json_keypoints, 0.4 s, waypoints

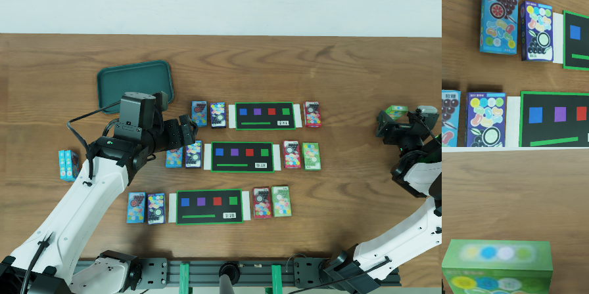R 428 -496 54, 96 -5 -28, -5 -100 0, 80. L 337 131 147, 51 -37 -78, 3 -89 45, 89. Camera 65 32 799, 33 -1 -94, 0 -100 1
{"right": {"points": [313.3, -489.9, 88.1, 431.0, -446.2, 54.1, 425.5, -546.1, 54.0]}, "left": {"points": [275.9, 175.6, 239.8, 338.6, 82.0, 171.3, 335.3, 179.4, 122.2]}}

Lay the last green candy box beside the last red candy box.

{"right": {"points": [316.4, -485.4, 82.0, 433.6, -446.8, 46.8, 427.9, -537.6, 46.0]}, "left": {"points": [275.9, 175.6, 239.7, 338.7, 81.5, 171.6, 335.3, 179.9, 121.9]}}
